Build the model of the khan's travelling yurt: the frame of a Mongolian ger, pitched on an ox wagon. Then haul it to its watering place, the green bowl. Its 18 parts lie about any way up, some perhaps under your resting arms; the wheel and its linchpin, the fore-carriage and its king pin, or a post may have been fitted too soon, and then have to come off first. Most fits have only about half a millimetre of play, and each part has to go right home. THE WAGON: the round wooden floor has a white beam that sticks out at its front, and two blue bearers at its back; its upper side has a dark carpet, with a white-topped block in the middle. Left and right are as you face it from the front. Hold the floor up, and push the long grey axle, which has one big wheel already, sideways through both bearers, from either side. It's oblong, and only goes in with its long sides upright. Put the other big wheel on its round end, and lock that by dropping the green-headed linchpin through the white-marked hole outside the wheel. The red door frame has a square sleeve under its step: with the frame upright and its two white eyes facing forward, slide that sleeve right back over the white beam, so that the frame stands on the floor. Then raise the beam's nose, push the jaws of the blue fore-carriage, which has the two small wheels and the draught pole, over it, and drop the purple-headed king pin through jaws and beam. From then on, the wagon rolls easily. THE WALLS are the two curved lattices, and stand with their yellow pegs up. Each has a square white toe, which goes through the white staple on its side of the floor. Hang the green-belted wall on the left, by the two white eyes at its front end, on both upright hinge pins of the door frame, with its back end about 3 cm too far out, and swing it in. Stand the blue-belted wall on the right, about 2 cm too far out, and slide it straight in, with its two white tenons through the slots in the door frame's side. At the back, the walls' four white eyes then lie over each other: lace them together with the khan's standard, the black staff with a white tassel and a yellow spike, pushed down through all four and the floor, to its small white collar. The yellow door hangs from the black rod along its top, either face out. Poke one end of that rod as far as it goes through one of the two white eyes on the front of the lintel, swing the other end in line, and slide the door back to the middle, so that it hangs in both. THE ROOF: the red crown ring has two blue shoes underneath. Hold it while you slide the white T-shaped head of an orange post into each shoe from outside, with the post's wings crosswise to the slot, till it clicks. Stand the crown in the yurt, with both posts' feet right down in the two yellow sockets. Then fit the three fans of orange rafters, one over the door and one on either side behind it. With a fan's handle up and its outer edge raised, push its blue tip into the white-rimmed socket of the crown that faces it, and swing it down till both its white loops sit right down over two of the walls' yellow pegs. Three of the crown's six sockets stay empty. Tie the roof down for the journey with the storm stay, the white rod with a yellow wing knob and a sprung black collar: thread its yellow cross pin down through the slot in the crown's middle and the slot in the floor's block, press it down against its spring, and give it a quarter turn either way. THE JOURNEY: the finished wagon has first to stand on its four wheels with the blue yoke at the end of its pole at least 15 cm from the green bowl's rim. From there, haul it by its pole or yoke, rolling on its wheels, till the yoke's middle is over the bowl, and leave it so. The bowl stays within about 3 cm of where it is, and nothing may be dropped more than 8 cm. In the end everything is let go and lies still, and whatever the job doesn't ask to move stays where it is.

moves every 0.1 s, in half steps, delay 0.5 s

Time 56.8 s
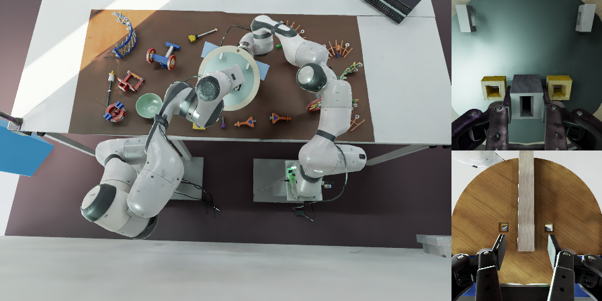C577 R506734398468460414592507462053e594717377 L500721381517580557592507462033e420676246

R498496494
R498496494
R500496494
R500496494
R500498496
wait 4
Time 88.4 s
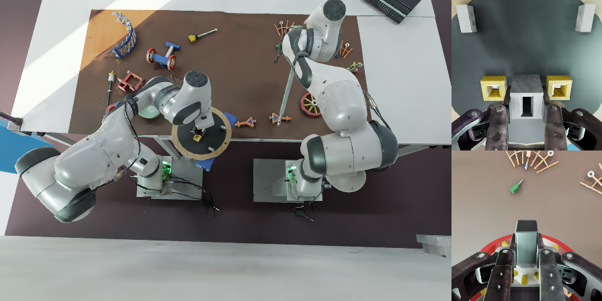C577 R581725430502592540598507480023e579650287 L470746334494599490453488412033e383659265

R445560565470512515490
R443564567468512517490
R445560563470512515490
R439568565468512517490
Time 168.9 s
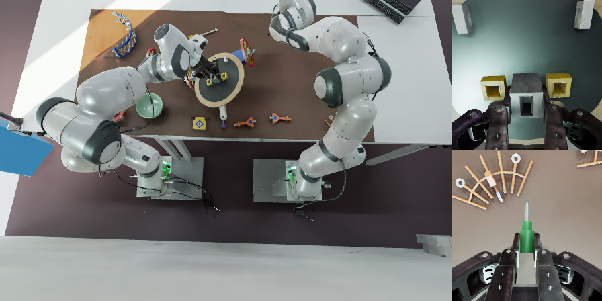C577 R582754466527594522564500423018e593659340 L486745398548588503588452503033e401646299

R519430448495452472490 L529470545496520514490
R521436446495452472490 L521452548498528506490
R521440446495452472490 L521448550500540500490
R521442446495452470490 L519452552502548498490
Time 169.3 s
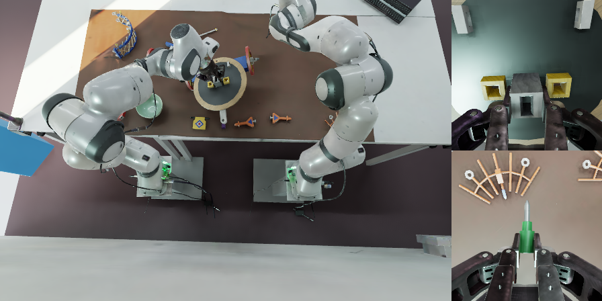C577 R581744465529592525580491440018e594657336 L491747395527596502596473501033e404646303

R521444444495452470490 L519462552502552498490
R521446444495452470490 L521472554502554496490
R521448444495452470490 L523482554502556496490
R521450444495452468490 L525486555500556496490
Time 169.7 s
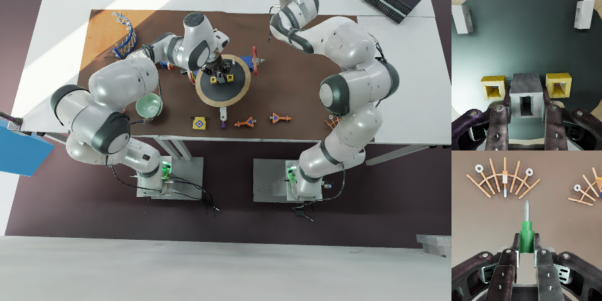C577 R582736461532590528589481459018e594654331 L494741398523597499597477490033e407646307

R521452444495454468490 L527490555500556496490
R519454444493454468490 L527494555500556496490
R519456444493454468490 L527500557500556494490
R519458444493454468490 L527504557500556494490
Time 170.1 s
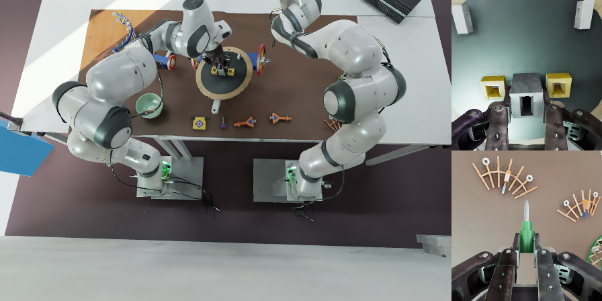C577 R583727456536587533593467486018e595650323 L495732404525597495589475462033e408647312

R519460444493454468490 L525510557500556494490
R519462442493454468490 L525514555500554496490
R517466444495454468490 L525520555502554496490
R515468444495454468490 L525524555502556496490
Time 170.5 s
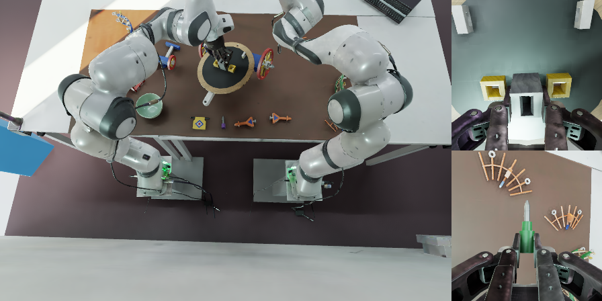C577 R584721452539584537589455510018e596648315 L497730408525596489574474439033e410648319

R513470446495454468490 L525530555500556494490
R513472448495452468490 L525536555500556494490
R513476448495452468490 L525542557500556494490
R513478448495452468490 L527548555500556494490
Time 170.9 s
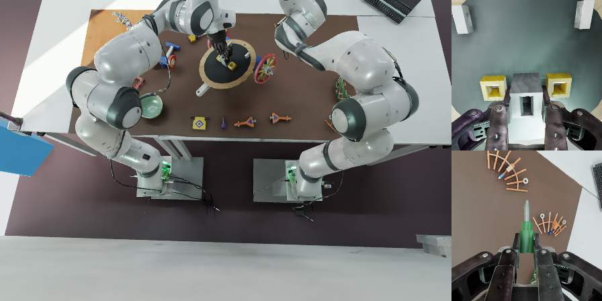C577 R585715447542581541577444532018e598646308 L499730413523596484555474420033e413650326

R511482448495454468490 L527554553500556494490
R511484448495454468490 L529558551500556492490
R511486448495454466490 L529564551498556492490
R511488448493454466490 L529568551498556492490
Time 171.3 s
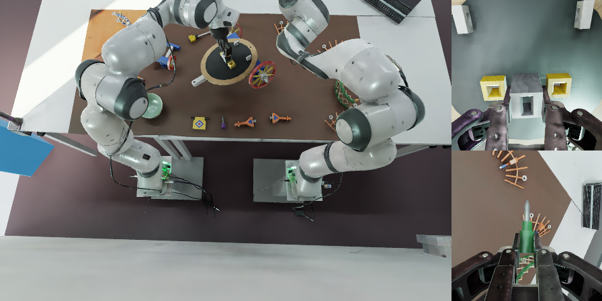C577 R586711442544578545558437552018e599646301 L501733418520596480530475408033e417654334

R511490448493454466490 L527576549498552492490
R509492448493454468490 L527584545498548492490
R509494450493454468490 L523590536502540492490
R511498448493454468490 L519592526508532492490
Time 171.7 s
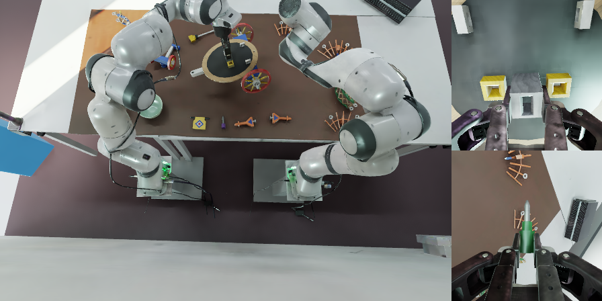C577 R586709438545575549539434565018e600645295 L502738422517596478507476403033e420658342

R511500448495454468490 L518590516516520490490
R511504448495454468490 L514586506524512490490
R509506448493454466490 L506580492530506491490
R509510448493454466490 L496572480534504491490
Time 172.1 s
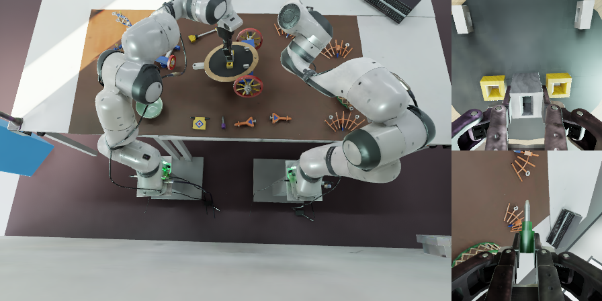C577 R586707433546571553513435575018e602646288 L504748427513596475483477404033e423663349

R507512448493454466490 L490548476524504494490
R505514450493454466490 L486528476516504496490
R505516448493456466490 L488514482508504498490
R505518448493456466490 L494510492506504498490
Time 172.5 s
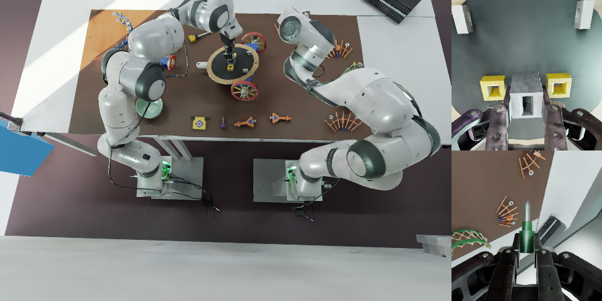C577 R586707429546567558486441579018e604647281 L507759431515597484476488404033e424664350

R503522448493456466490e553526437 L498512496
R503524448493456466490e553528437 L500516498
R501528448493454468490 L500516498
R499528448493454468490 L500510498
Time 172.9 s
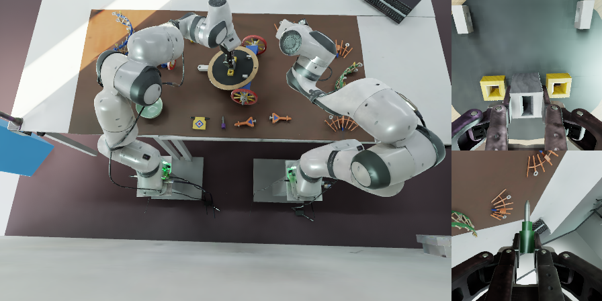C577 R586708424545563563461451578018e607648275 L506764428517598493475497403033e422661346

R499532448493454466490 L500504498
R499534448493456466490
R497536448493456466490
R495538448493456466490
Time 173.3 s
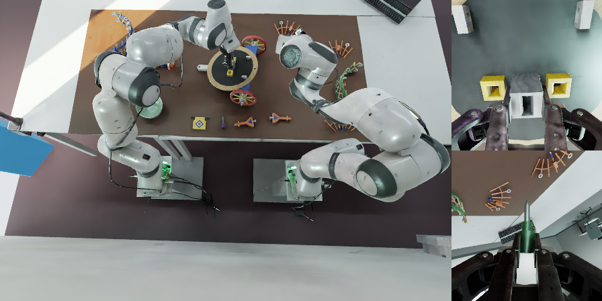C577 R586710419544560567439466571018e611650270 L506765428518598494474499403033e422660345

R493542448495456464490
R493544448495456464490
R491544450495458466490
R493542452495462472490
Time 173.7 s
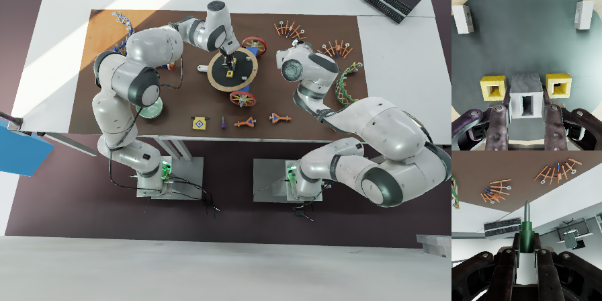C577 R586714415542556571421483559018e614652266 L506765428518598494474499404033e422660345

R493536458496466476490
R493526464498474486490
R493522468500476488490
R493520470500478490490
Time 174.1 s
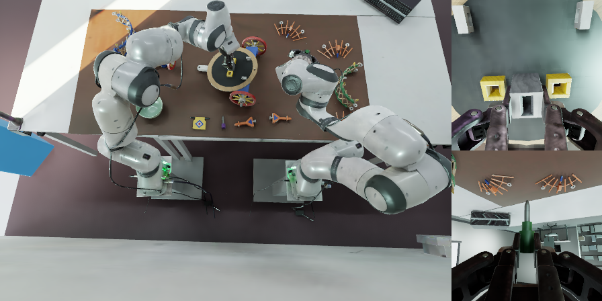C577 R585720410539552576411503545018e616654262 L506765428518598494474499404033e421660345

R493522470500478488490
R493524470500478488490
R491524468500478488490e541528471
R491522470500480492490e543526473
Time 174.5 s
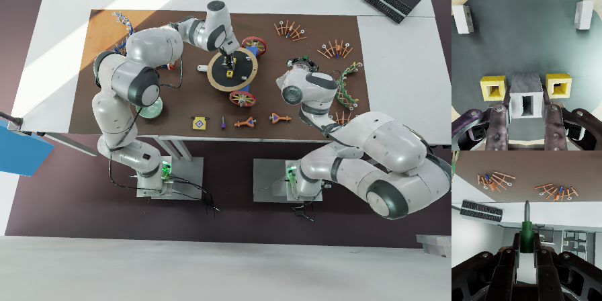C577 R585723407537551578407515534018e618656259 L506765428518598494474499404033e421660345

R493516472502482496490
R494510476502486500490
R496508478502488502490
R494506480504490502490
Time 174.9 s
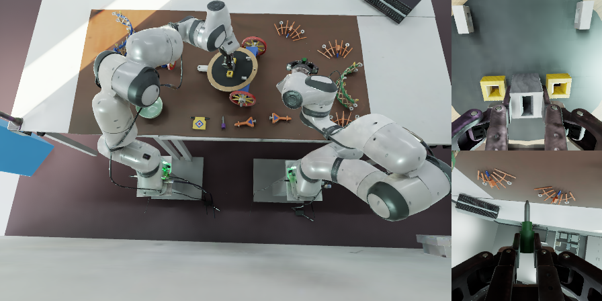C577 R584726406536549579407523528018e619657258 L506765428518598494474499404033e421660345

R494508480504490502490
R494506480504492502490
R496502484504494504490
R498496490
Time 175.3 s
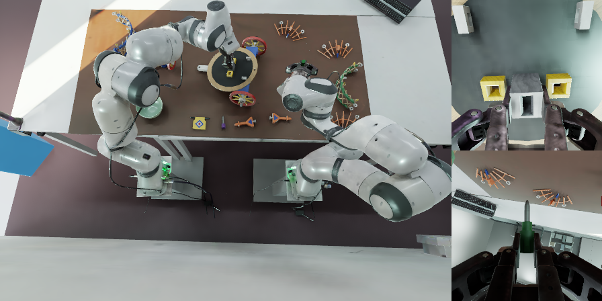C577 R584726405535549580407525526018e621657258 L506765428518598494474499404033e421660345

R500494498
R502496502
R500500506
R500502506
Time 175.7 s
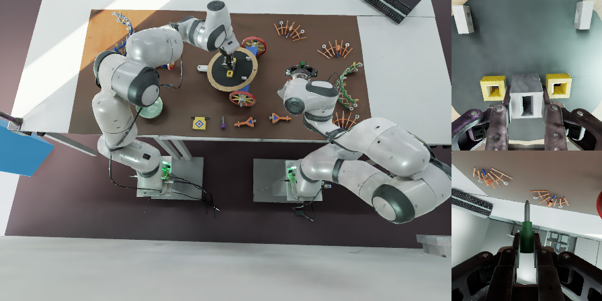C577 R583728403531549581406525522018e623659256 L506765428518598494474499404033e421660345

R500502506
R500502506
R500502506
R500502506
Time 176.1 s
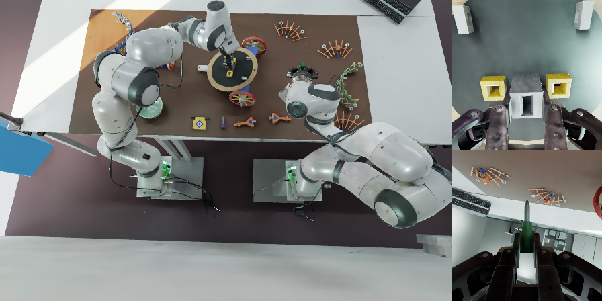C577 R584727402530548582405523521018e625661254 L506765428518598494474499404033e421660345

R500502506
R500502506
R500502506 L502502500498500498490
R500502506 L502506500498498496490
R500500506 L502506500
R500498506 L502504500
R500498504 L502504500
L502504502
L502504502
L502504502
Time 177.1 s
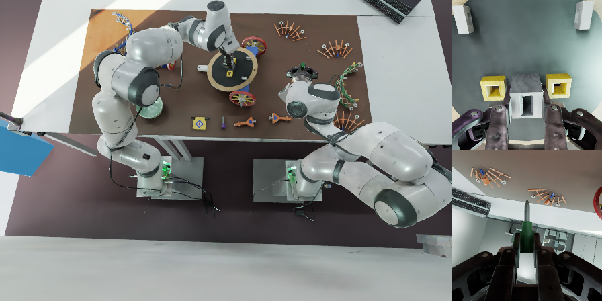C577 R583728402530548582405523521018e624660254 L506765428518598494474499404033e421660345

L502504502
L502504500
hold
hold
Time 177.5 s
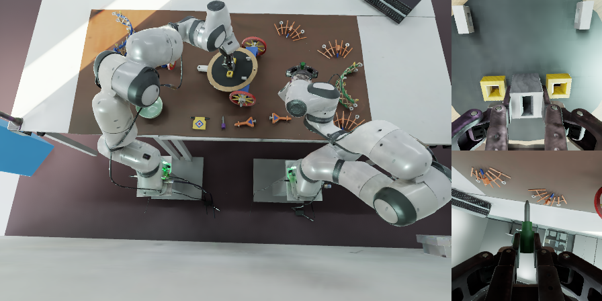C577 R583727403531549582405523522018e624660255 L506765428518598494474499403033e421660345

L502500498500502500514
hold
L502500500500502500516
L502500498500500500510
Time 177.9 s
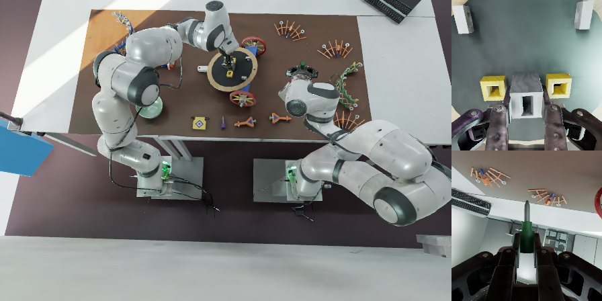C577 R583727403531549582405523522018e624660255 L506766428520598494475499403033e421660345

hold
L498504498
L494488500
L490472500
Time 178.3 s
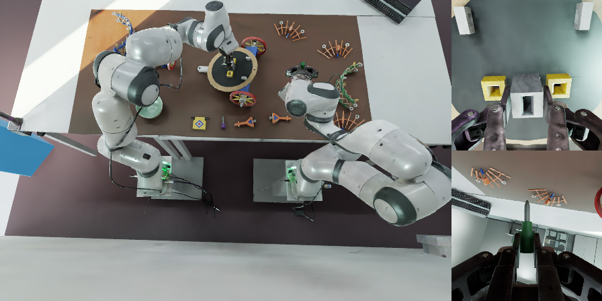C577 R583727403531548582405523522018e624660255 L506765428520598494474500403048e421660345

L486450502
L482432502
L478414500
L478406502
L482430500
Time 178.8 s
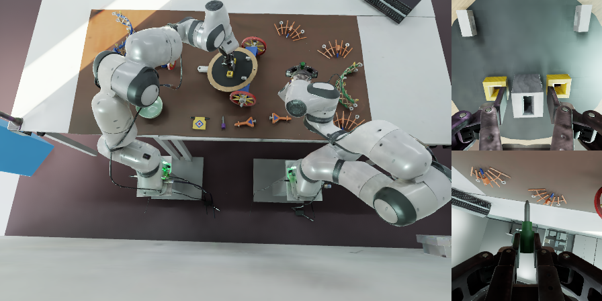C577 R583727403531548582405523522018e624660255 L506764429521598495474500403049e420659344

L488460500
L494488498
L496502498494502502500
L498504498494502502500
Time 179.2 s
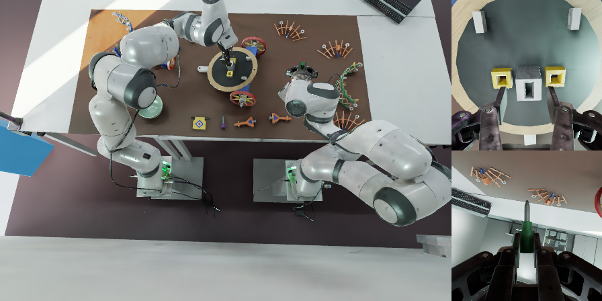C577 R583727403531548582405523522018e624660255 L504754429521598495475501403049e419657341

L498504498
hold
L502502506
L502502506
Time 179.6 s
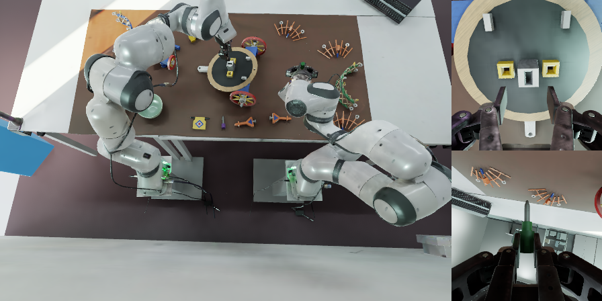C577 R583727403531548582405523522018e624660255 L503748429521598496475501403049e418656339

L502502506
L502502504
hold
hold
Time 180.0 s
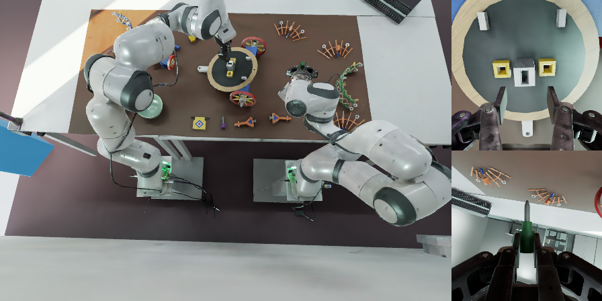C577 R583727403531548582405523522018e624660255 L502748428520598494474499403049e418656339

hold
hold
R472508491 L474492485500490502500
R444512485 L449484473500480502500
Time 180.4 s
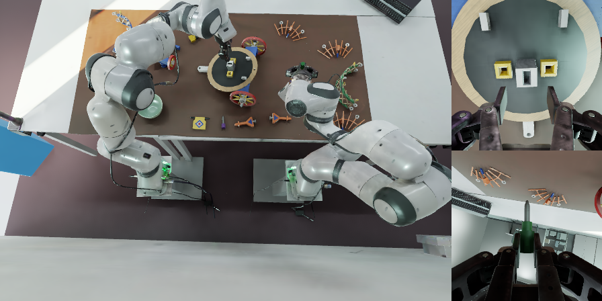C577 R583727403531548582405523522018e624660255 L503749429520598493474499403049e418657340

R418518478 L425476460498470502500
R432520481 L429478459500472504500
R424528482494504500490 L419476450500468506500
R418534484492504500490 L415476444500466506500
R402536484490504500490 L407476438500462506500
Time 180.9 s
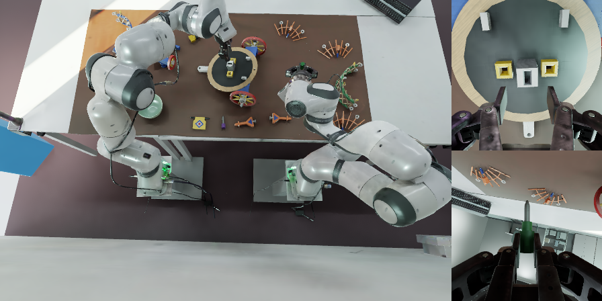C577 R581727402530547583405523521018e623660255 L502749430521598493475498403049e418656339

R418528492490504500490 L423484446500470504500
R412528494490504500490 L419482444500468504500
R406530492490504500490 L415482444500464504500
R392532488492504500490 L407482442498460506500
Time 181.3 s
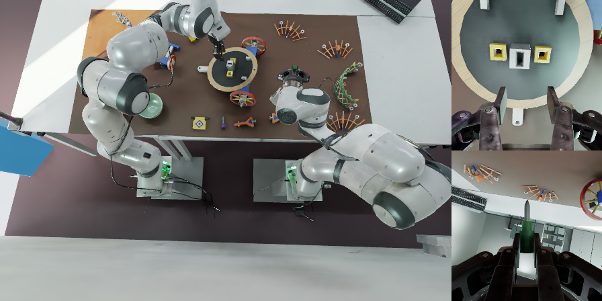C577 R571729397529545584405523521018e622658256 L492744426521598494489496401049e414652332

R410530490492504500490 L423486448500468504500
R406532490490506500490 L421484446500468504500
R404536488490506500490 L417484444500464504500
R392536482490506498490 L407482440498460506500
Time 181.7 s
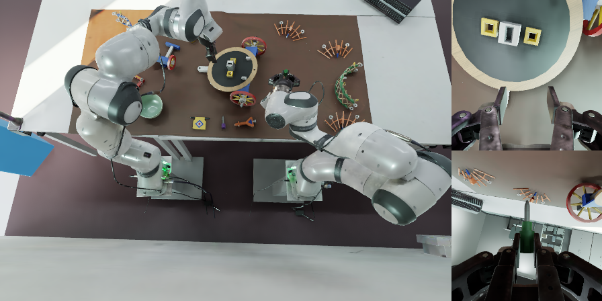C577 R562730395529545584405523521018e619655261 L484741422520598495500495400049e410649324

R410534486490504498490 L425488450500468504500
R406538484490504498490 L423486448500468504500
R402540482488504500490 L421486444500464504500
R392540478490506500490 L411484440500460504500
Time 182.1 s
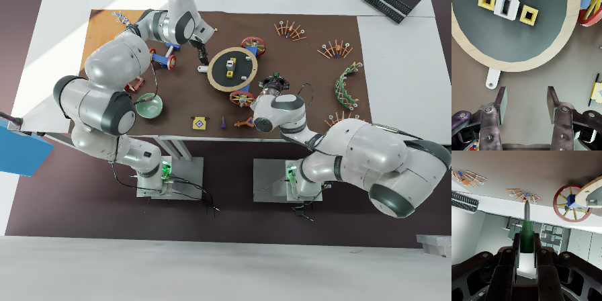C577 R552732393529545585405522521018e614652267 L474738417520598497514494401049e407647315

R410536480490506500490 L427488451500468504500
R406542480490506500490 L423486446502466504500
R402546478488506500490 L419486444500464504500
R397548474488506498490 L409486442500460504500
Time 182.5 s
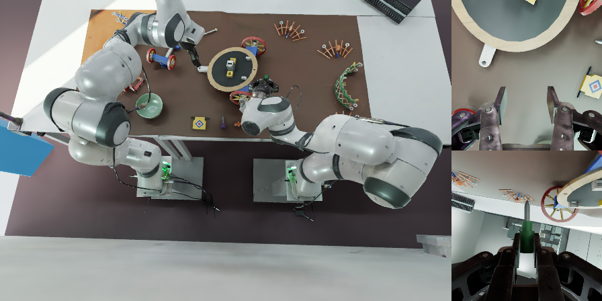C577 R541734391529544585405523521018e608649273 L464735412519598498527493404049e404646306

R397556470488506498490 L401482440500458504500
R403566468488506498490 L397480438500456504500
R409574468488508498490 L399482436500456506500
R432562477488508498490 L399484436502456506500
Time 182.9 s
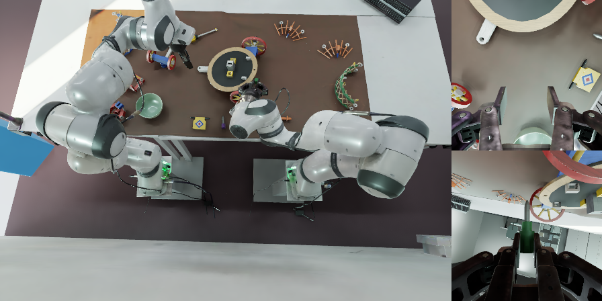C577 R528736388529544585405522520018e601647282 L453732407517598499542492409049e401647295

R452548485490506498490 L397484438502456508500
R470536491490506498490 L397486438502456508500
R480532492492504498490 L393488440502456510500
R484526492492504498490 L391488440500456512500
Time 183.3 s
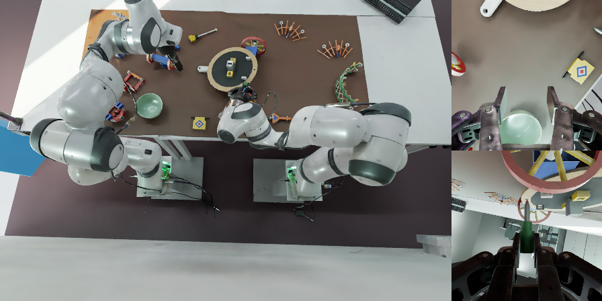C577 R517741384529545585405522520018e594646289 L441727401517598500557490418049e400649285

R484524492494504498490 L393490440500456512500
R486524494494504498490 L393490442500456512500
R490524494494504498490 L393490442500456512500
R494520496494504500490 L395490442500456512500
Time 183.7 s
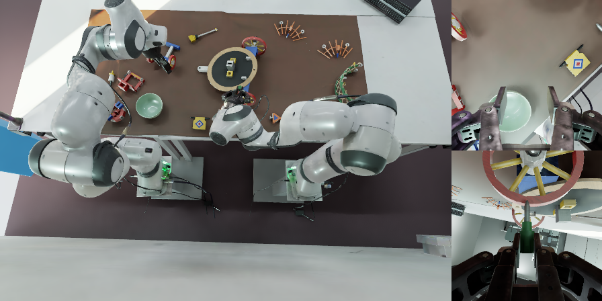C577 R514743384529546584405523521018e590646294 L429723394517598501570488430049e400652275

R498510500 L395490442500454512500
L395490440500454512500
R504494500 L397490442500456512500
R504494498 L397490440500456512500
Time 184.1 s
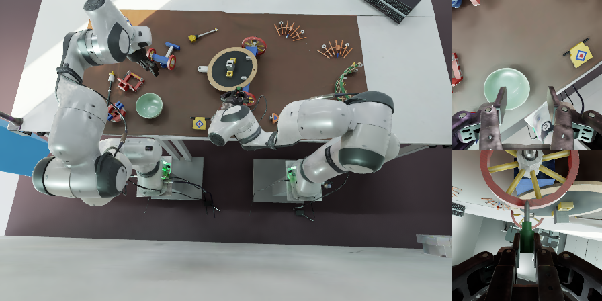C577 R512745383530547583405524521018e588647296 L417719389516599502581488442049e402655268

R504494498 L399490440500456512500
R504494498 L401490442500456512500
R506494498 L401490442500456512500
R506494498 L401488442498454512500
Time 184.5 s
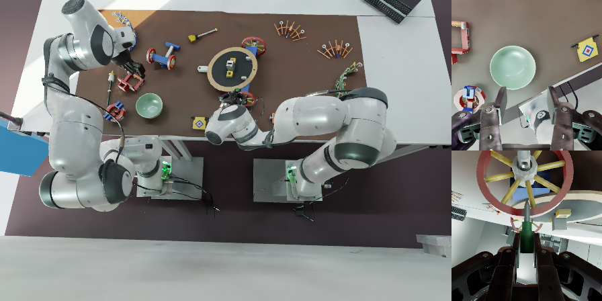C577 R512747383532549582406524522018e586647298 L402715382513599502591489460049e405659262

R506494498 L403484444498454512500
R506494498 L403482444498454512500
R506494498 L401478446496456512500
R506496498 L403478446496456512500
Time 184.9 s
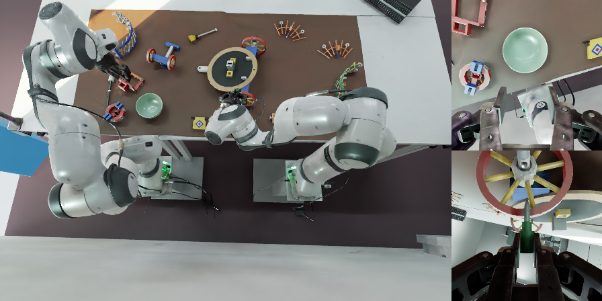C577 R512747383531549582405524522018e586647298 L389712375511599504597490477049e409662258

R506498498 L403476446496456510500
R506502498 L403476446496456510500
L405476446494456510500
L403478448494456510500
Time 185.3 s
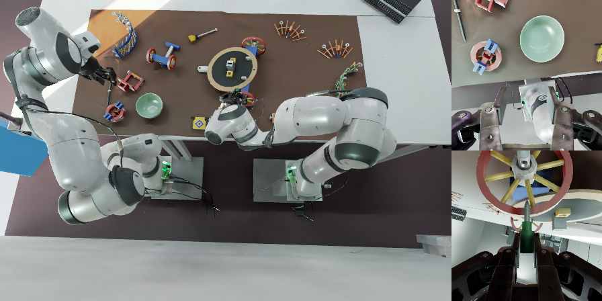C577 R512746383531548582405523523018e587647298 L376708369509600504599491495049e413663257

L403478450492456510500
R496500500 L407480454492458510500
R496500502 L427486467492466508500
R496500502 L437490471492470508500
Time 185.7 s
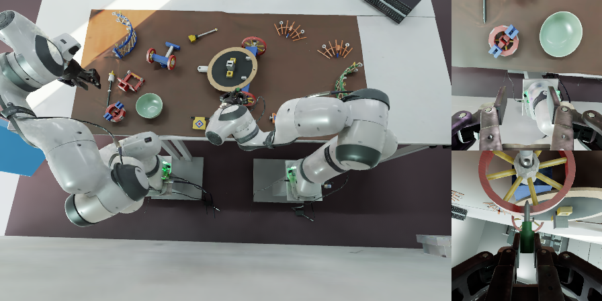C577 R513746383532548582406524523018e587647297 L363704362507600505599493513049e416663258

R496500502 L442492475490472508500
R496500502 L446492475490474508500
R496500502 L450494475492476508500
L454494477492478506500
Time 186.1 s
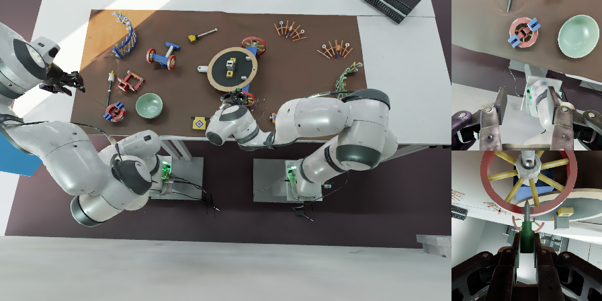C577 R513746383532548582406524523018e587647297 L353701357505600505596494527049e418662260

L460496479492480506500
L464496479492482506500
L466498481492482508500
L466498481492482508500
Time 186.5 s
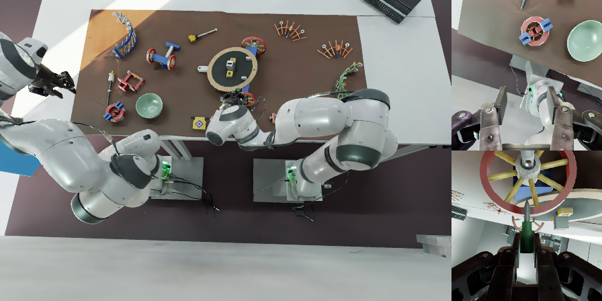C577 R513746382531548582405524522018e587647297 L348699354504600504594495535049e419661262

L468498481492484508500
L472500483492486506500
L478502486494488506500
L480504488494488506500
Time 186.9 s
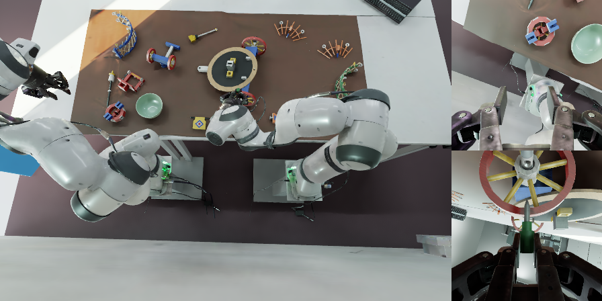C577 R512746382531548582405524522018e587647297 L344698353504600504591495540049e418660264

L482504490494490506500
L484504490494490506500
L484504490494490506500
L486504492494492506500
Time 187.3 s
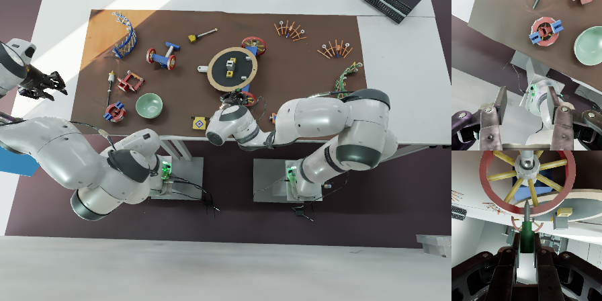C577 R512746382531548582405524522018e587647297 L342698352503600504591495542049e418659265

L490502496496494504500
L496502500
L498500502
hold
